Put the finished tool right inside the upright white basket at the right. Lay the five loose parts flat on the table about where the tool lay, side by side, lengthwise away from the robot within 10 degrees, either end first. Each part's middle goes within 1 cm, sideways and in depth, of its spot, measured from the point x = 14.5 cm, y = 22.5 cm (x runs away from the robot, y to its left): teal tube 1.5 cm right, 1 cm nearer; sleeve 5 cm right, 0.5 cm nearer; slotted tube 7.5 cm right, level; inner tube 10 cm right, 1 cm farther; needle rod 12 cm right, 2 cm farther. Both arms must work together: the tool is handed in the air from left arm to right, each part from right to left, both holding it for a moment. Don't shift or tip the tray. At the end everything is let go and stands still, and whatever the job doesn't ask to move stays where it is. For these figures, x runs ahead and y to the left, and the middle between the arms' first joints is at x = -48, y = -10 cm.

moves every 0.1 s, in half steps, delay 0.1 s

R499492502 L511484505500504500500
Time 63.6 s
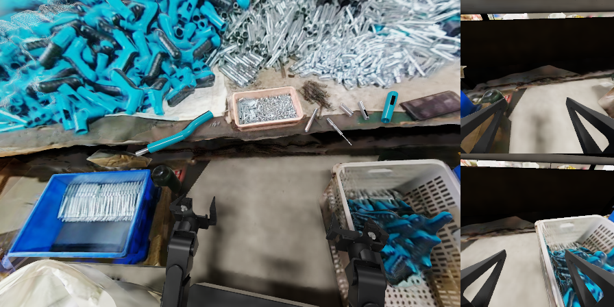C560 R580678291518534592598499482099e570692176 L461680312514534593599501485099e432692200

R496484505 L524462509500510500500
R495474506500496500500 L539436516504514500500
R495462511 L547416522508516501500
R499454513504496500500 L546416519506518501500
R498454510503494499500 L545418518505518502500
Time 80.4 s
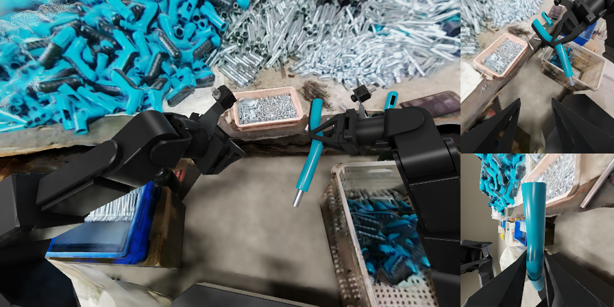C560 R544615321424558530563578508025e612620246 L495600311558574532554494416051e397582267

R562502489503496493490e543468463 L470506528507502510500
R569504479504490491490e549462456 L468506527511508514500
R597510480502494486490 L462504531511506514500
R573504489501498494490 L471504526507500510500
R562504489502498495490 L475506522505500509500
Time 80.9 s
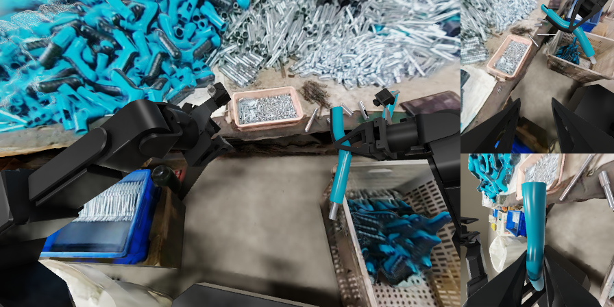C560 R558616317426563525567573515025e621614237 L490599316554576536549506413051e395581265

R565508477504490491490e537462457 L476508520507506510500
R589514474501492489490e544456447 L470506523507504510500
R580510488501500489490 L472506522504498506500
R565510488503498493490 L479506517502498505500
R562516475502488490490e523478464 L483508512502500505500
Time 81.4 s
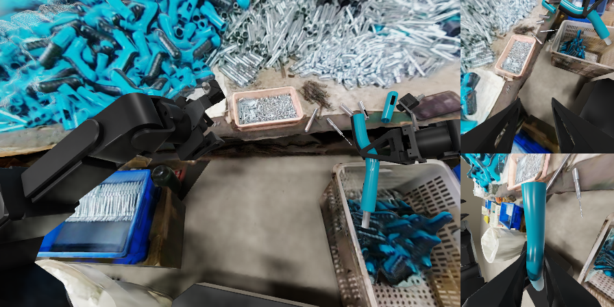C560 R570619311428567517569567527025e627609230 L487599318552577537542515411051e395580264

R583524472501492487490e529472456 L483508512502500505500
R572516482500500491490 L483508512e495486491
R561514482502496495490 L484508510e495484491
R559520472504488491490 L486508507
R577530467501492489490e522456457 L489510506
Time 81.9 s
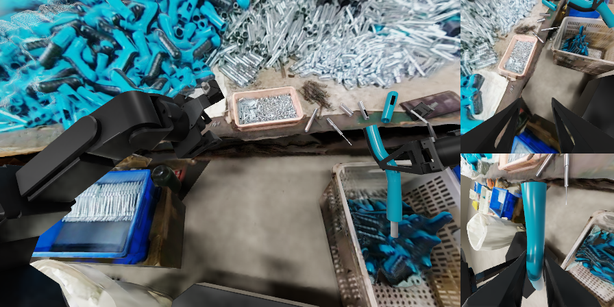C560 R582625306433573511571559538025e631605224 L486598319551577539541518411051e394579263

R568520476500498491490 L491512505
R560520479502498490490 L491510505
R555530470504488491490 L492508503
R570540462501488489490 L495504502
R562526475500498491490
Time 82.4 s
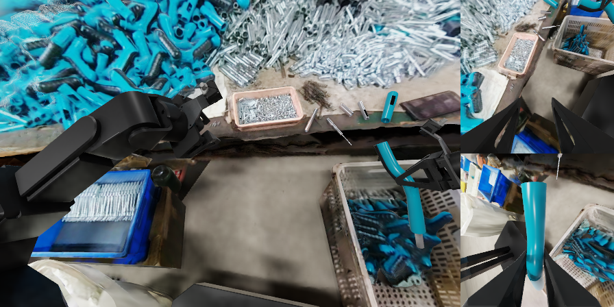C560 R594633298439579505570552549025e633599219 L485600320550578538542517411051e394578263

R555526477500498491490
R550536468505490489490 Le500488496
R562546460503490488490 Le500488496
R552534469499496493490 L497498501
R544542472497498492490
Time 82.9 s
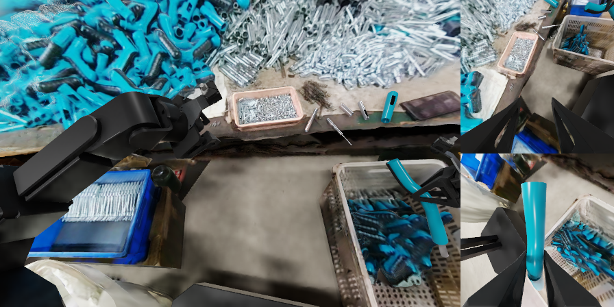C560 R604641292445584501569545556025e635596215 L485600320550578538542517411051e394577263

R542546466502490490490
R552554458503490488490
R544546467499498493490e505488485
R539544467498496495490e503484488
R543544464503488488490
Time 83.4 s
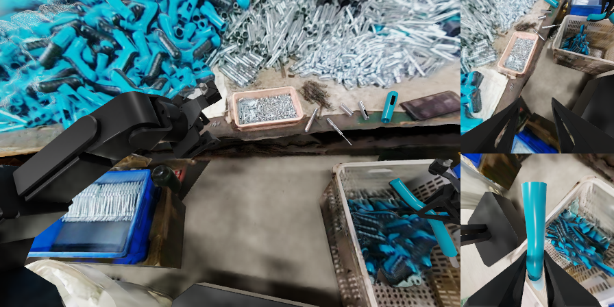C560 R611653285452588496565538566025e636597213 L485600320550578538542517411051e394577263

R546552462503490488490
R537540466498498495490
R536546464499496493490e503494488
R540552461502490490490e503494488
R550556453500490487490
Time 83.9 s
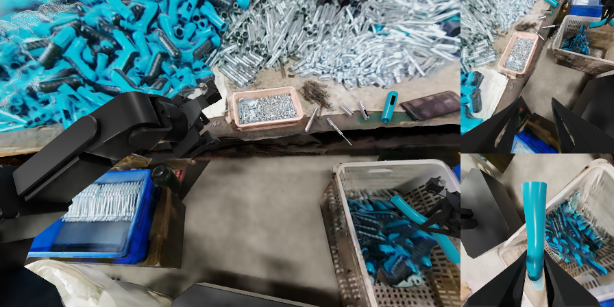C560 R617664278461592493559530575025e636597212 L485600320550578538542517411051e394577263

R538536469503498493490
R533542467501496494490
R536548464504488491490
R539556458501490492490 Le502490496
R534538465 Le502490496
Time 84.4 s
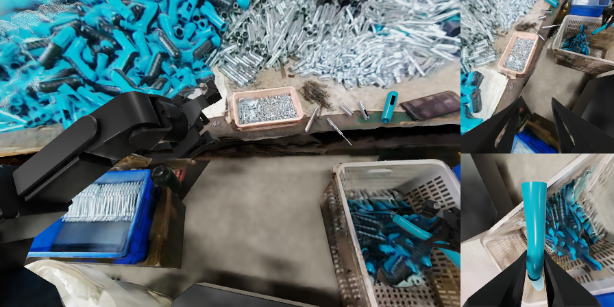C560 R625676271471595492551522583025e637601210 L485600320550578538542517411051e394577262

R529536469502498495490
R533546467506490492490
R530558452503488493490
R523538464500496496490
R514532469501496498490
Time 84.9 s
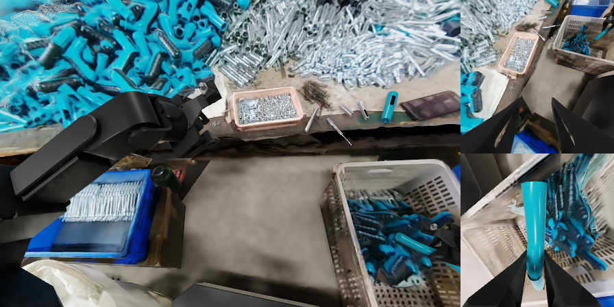C560 R632689263479597491546518587025e638607206 L485600320550578539542517411051e394576262

R520544472505490494490
R521562454501488492490
R508540462502492496490
R507532470503492497490
R514544469505488494490e503506484
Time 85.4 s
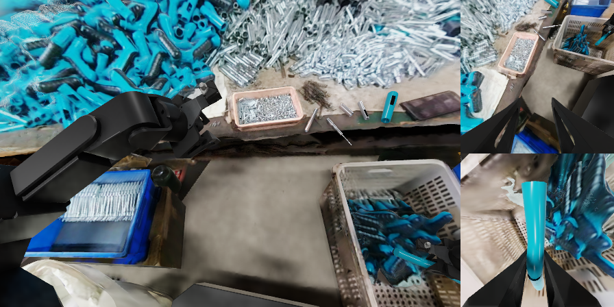C560 R636700258486599494538511592025e639612202 L485600320550578538542517411051e394576262

R512562455501490494490e503510484
R509542456496492494490
R506544457497492497490
R512554459501490494490
R507566451499490493490
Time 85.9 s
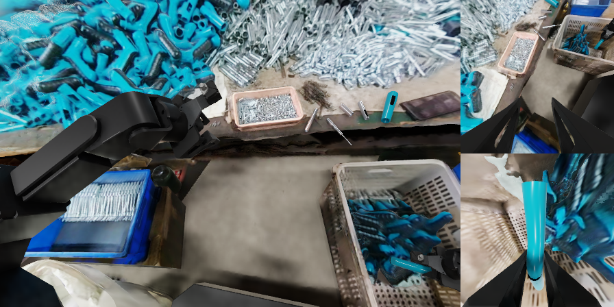C560 R638712254491600497531505595025e639615201 L485600320550578538542517411051e394576262

R503548455496492494490
R498546462497494497490
R500556467500492496490
R497570454498490495490
R491554461496492498490
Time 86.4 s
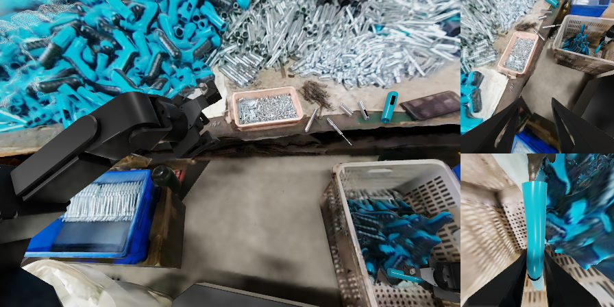C560 R640726247498600498524502597025e638620200 L485600320550578538542517411051e394576262

R489550466496492498490
R497558472501492494490
R489574462497492497490
R494556460495494498490
R501552465495496496490
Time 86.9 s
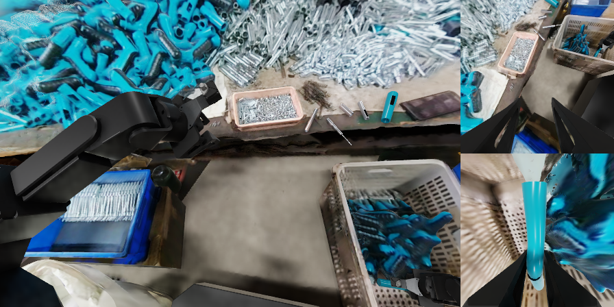C560 R636740241500600498517502598025e636628202 L485600320550578538542517411051e394576262

R506558468499496493490
R499574460498494495490
R495556458495494498490
R502552466495498496490e486540496
R511560476501496494490e480548500
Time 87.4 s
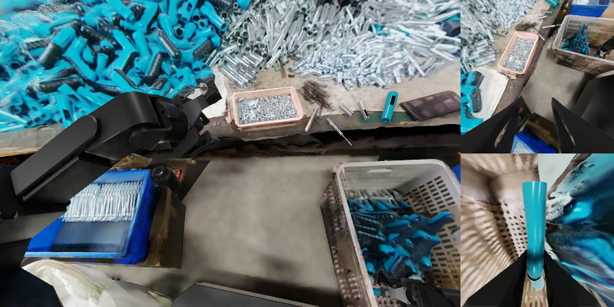C560 R636753236505600499511501599025e632637204 L485600320550578538542517411051e394576262

R502576472
R499552473497498497490
R509552476496498494490
R516558479
R512568475495502496490
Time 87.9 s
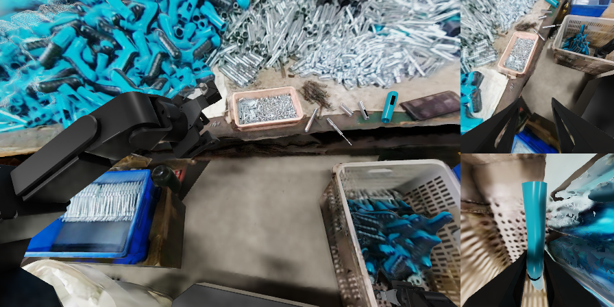C560 R635768235506600501510498599025e626648207 L485600320550578538542517411051e394576262

R505558474
R515544476495500496490
R523532479496500494490
R521526479496502494490
R514524480
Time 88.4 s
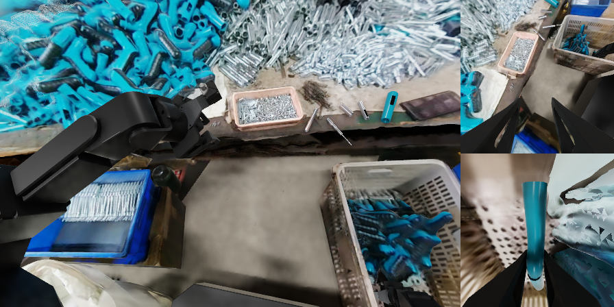C560 R635778234506600501510498599025e617658212 L485600320550578538542517411051e394576262

R512522479
R511518481
R511516481
R512518479
R509518480
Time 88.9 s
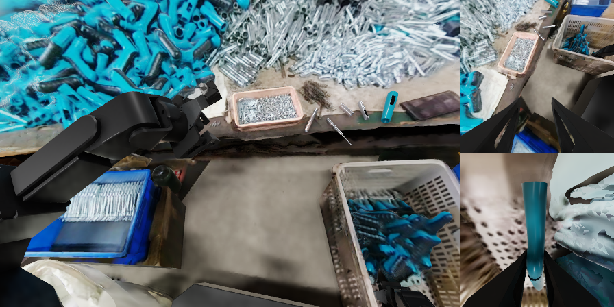C560 R635782234506600501510499599025e612662215 L485600320550578538542517411051e394576262

R509512480
R511504481
R513500482
R511502481
R510502483
R511502481
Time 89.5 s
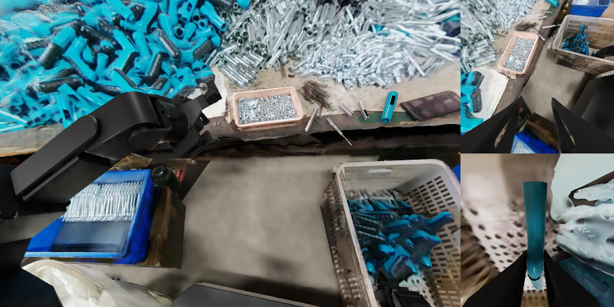C560 R635784234507600500510499599025e609664216 L485600320550578538542517411051e394576262

R509500484
R506500492
R505500494
R504498495
R504498495
R503498497
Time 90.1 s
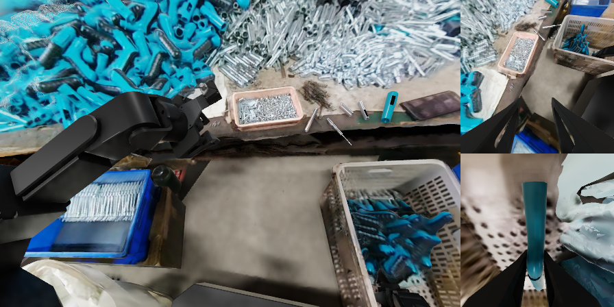C560 R635784232507600499510500599025e609664215 L485600320550578538542517411051e394576262

hold
hold
hold
R499500502502500501540
R499500502502500501540
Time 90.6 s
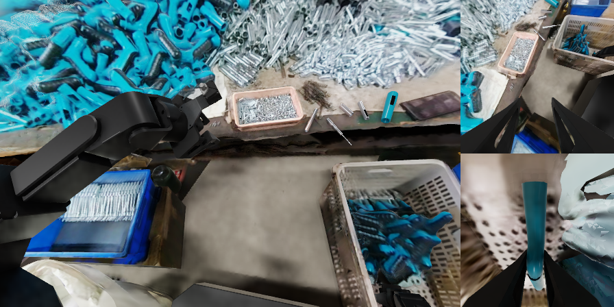C560 R636784232507600499510500599031e609664215 L485600320550578538542517411051e394576262

R497500501500500500535
R493502501499500502514
R491502505
R496502505
R497502503
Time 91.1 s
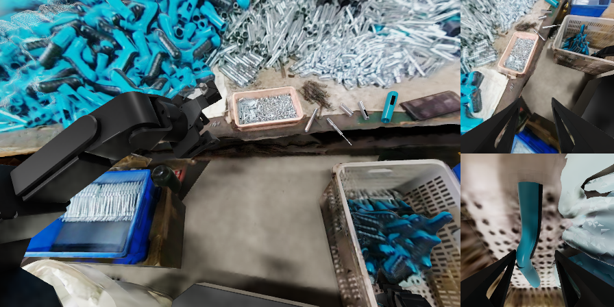C560 R637784231507600499510500599064e611663214 L485600320550578538542517411051e394576262

R497502503
R497480503
R497458503
R496420505505500504500
R499390517506500505500
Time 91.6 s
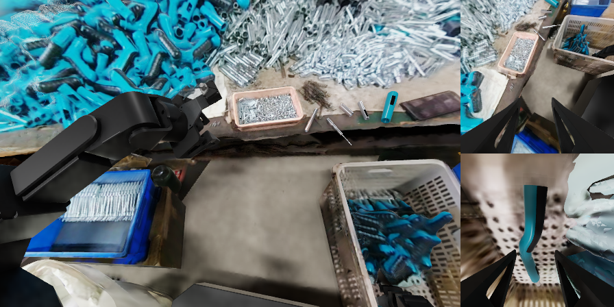C560 R638777228511599496510503599064e618656210 L485600320550578538542517411051e394576262

R487376525507498508500
R479376528507498508500
R473378525507498510500
R482376525508500506500
R488374527508502506500
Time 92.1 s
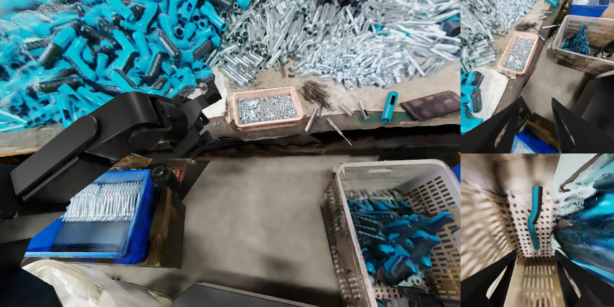C560 R638748230509600498511502599064e635632197 L485600320550578538542517411051e394576262

R486372526508504506500
R489374534511506505500
R488374536511506505500
R491374540511510505500
R491374544513512506500e509446451
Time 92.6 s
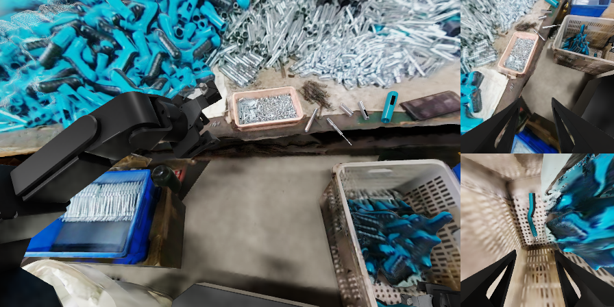C560 R635718234504600500519499598064e641614187 L485600320550578538542517411051e394576262

R493378549515516505500e505454454
R490382550516520507500
R492388547515520507500
R497382565519524506500
R494386570521526507500
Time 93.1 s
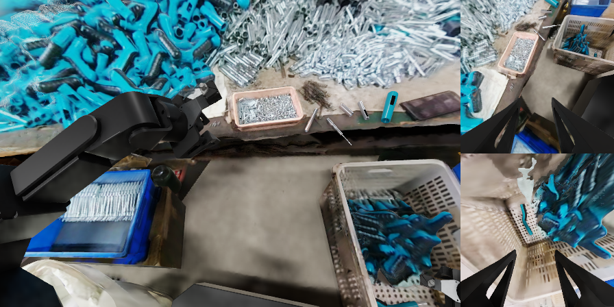C560 R632691246499600510538491592065e642604180 L485600320550578538542517411051e394576262

R494394570521530507500
R493396569520532509500
R492398571522530510500
R489398572522530510500
R485400572520530509500
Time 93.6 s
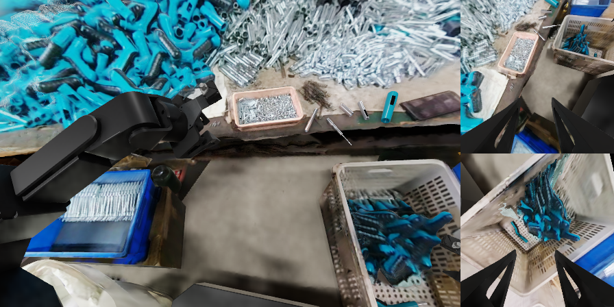C560 R631667262496597525565484574065e642602179 L485600320550578538542517411051e394576262

R476400577522528510460
R469400578523526513461
R468402575521526512475
R465404576522526510500
R454410578523526513500e498522548
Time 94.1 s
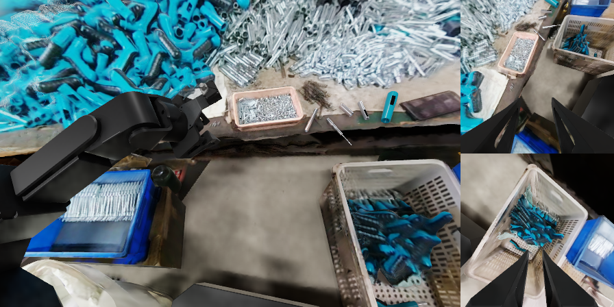C560 R628644280499591541586480546023e642603185 L485600320550578538542517411051e394576262

R445416576523526513500e496522557
R434426578521524512500
R428430577519524511500
R426442570520518509500
R432454557517514506500
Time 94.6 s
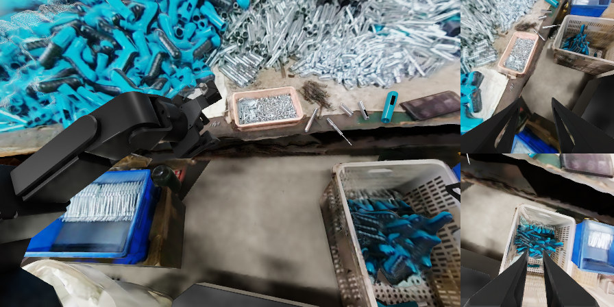C560 R616629299503584555597485517024e640607199 L485600320550578538542517411051e394576262

R440464550513516506500e483488561
R455472532509506504500e490478537
R452480529508504501500
R449486539508514506500
R424482551511512505500
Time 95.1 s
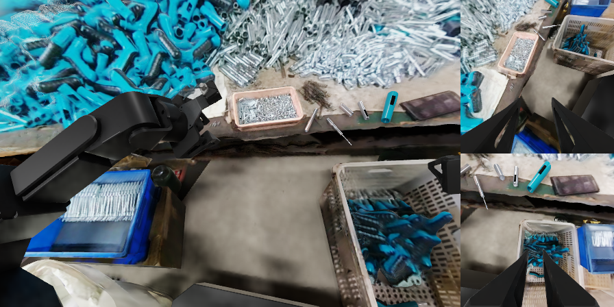C560 R607623309509579560599490499024e636606212 L485600320550578538542517411051e394576262

R440484536508504501500e479480552
R447488529507504503500e480472544
R453486531507516503500
R426490546509512504500
R436494535505502502500
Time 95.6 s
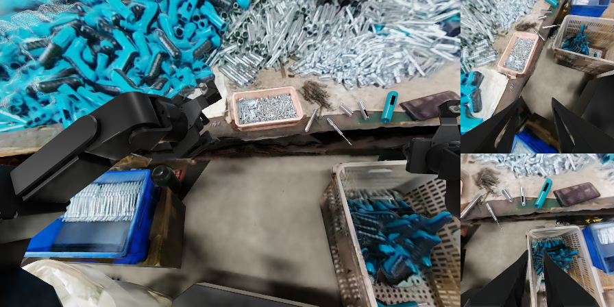C560 R593621318513575565599495487024e629604226 L485600320550578538542517411051e394576262

R455494532505508502500e470478546
R463490538509520504500e463470551
R435490547509514504500
R443496533505506502500
R459496532505510502500
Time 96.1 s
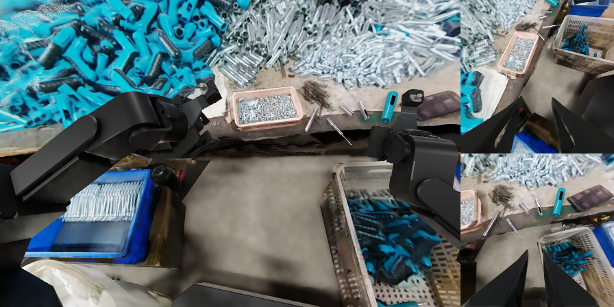C560 R579621326516572568598499478024e618601241 L485600320550578538542517411051e394576262

R464490541509518504500
R436490550508516506500e432474563
R449494534505508502500e450472543
R459490532504510500500
R463494538506518505500
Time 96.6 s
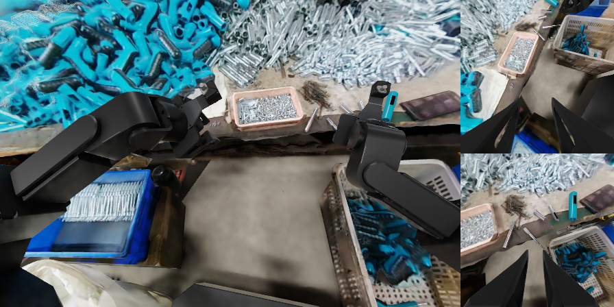C560 R570620334523568569593505464024e606598253 L485600320550578538542517411051e394576262

R434496549506516505500
R452494533505510502500
R467500533505512502500
R475502535509518504500
R456512535506514505500
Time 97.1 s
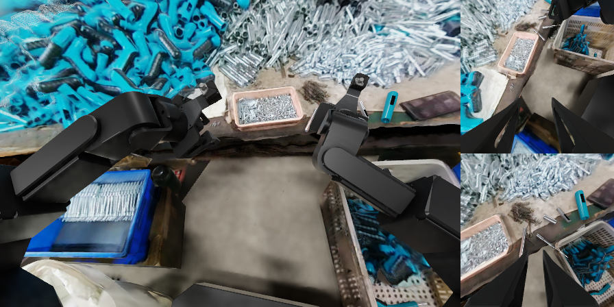C560 R559619344530564571588511453024e593599261 L485600320550578538542517411051e394576262

R454516528502508505500
R484516517500508504500
R500518509501506503500
R502522505
R498528504
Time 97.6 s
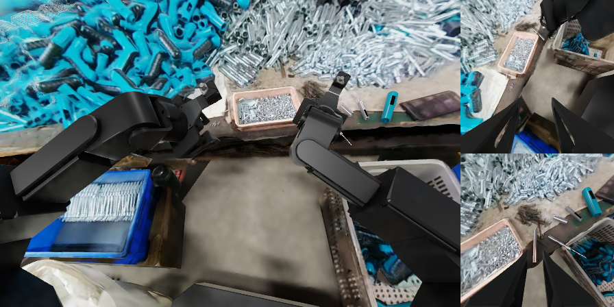C560 R553623347531564571586513450024e584602265 L485600320550578538542517411051e394576262

R497522503e492536503
R495518502e490536502
R491528500498502505500
R495524502
R497516503
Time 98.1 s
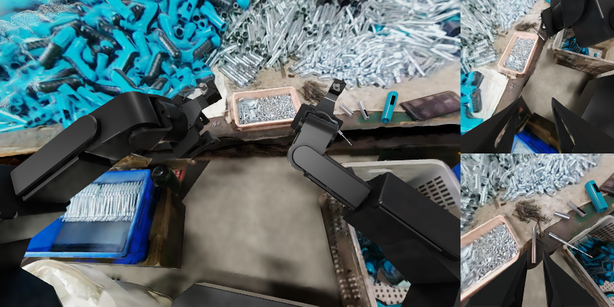C560 R552627347531564571586514450024e583608265 L485600320550578538542517411051e394576262

R499508502
R497506501
R497504501
R497502501
R497502501
R499502502
R499504502
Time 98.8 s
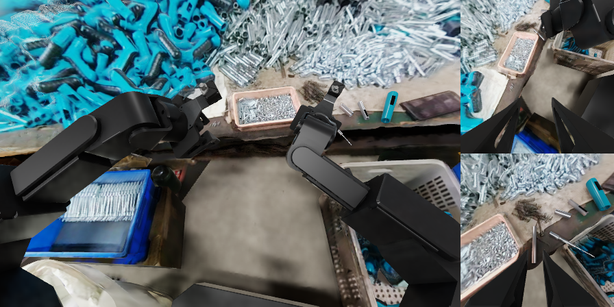C560 R552628348531564571585514450024e583609265 L485600320550578538542517411051e394576262

hold
hold
hold
hold
R497514501
R497528501
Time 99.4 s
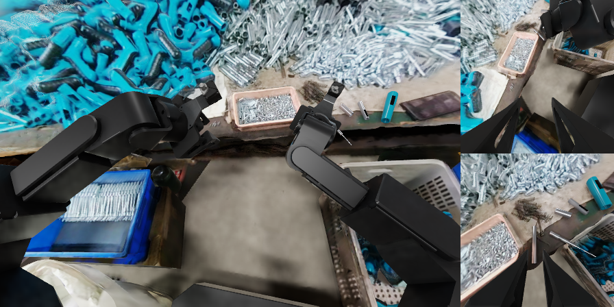C560 R552629348532563571585514449024e583611265 L485600320550578538542517411051e394576262

R496542498
R496544498
R497536501
R495530502e493542497
R497524501e494540495
